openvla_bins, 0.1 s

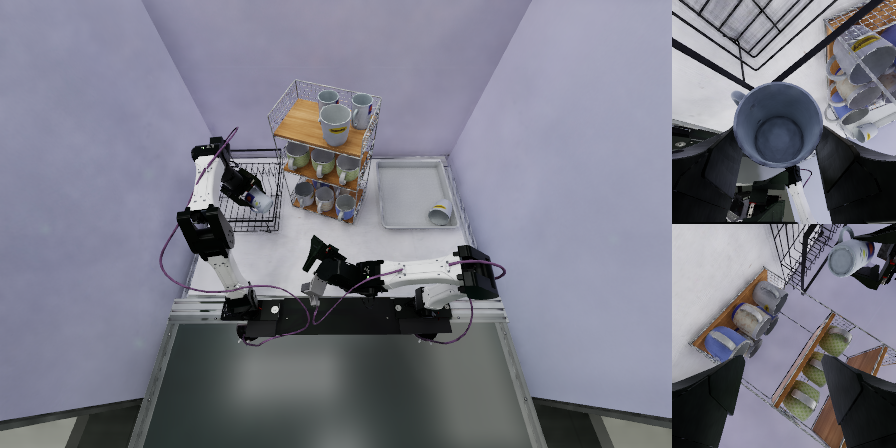R -49 75 818, -60 -30 74, -58 -47 -66, 81. L -297 -95 921, 22 33 92, 59 -79 15, 62. Camera 956, -1 -50 -87

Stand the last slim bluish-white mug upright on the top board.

127 131 129 126 128 121 225 138 133 126 129 134 135 59
